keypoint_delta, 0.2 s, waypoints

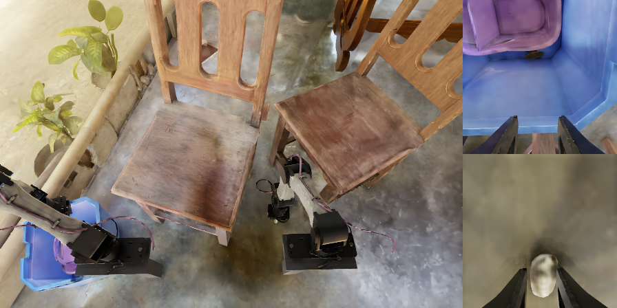R 221 1349 366, 0 100 -3, 100 0 -9, 21. L -620 1012 273, -2 100 4, -26 -4 96, 30. Camera 1367, 0 88 47, 100 0 0

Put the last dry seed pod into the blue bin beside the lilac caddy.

R501500498505500497495500498 L500500500499500504502500495
